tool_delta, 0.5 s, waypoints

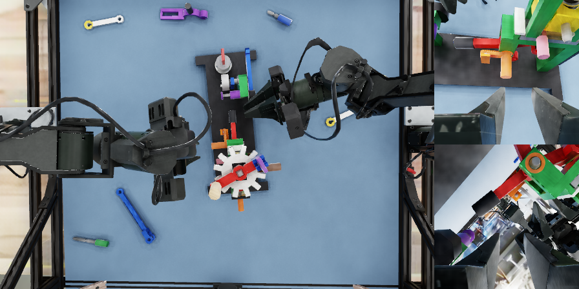R 50 585 61, -94 18 -28, 6 -74 -68, 22. L -66 567 -25, 61 79 -5, 11 -15 -98, 25. Camera 697, -3 100 -2, 100 3 0

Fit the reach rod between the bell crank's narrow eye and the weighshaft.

R500500500500500500499 L460519504499478485501
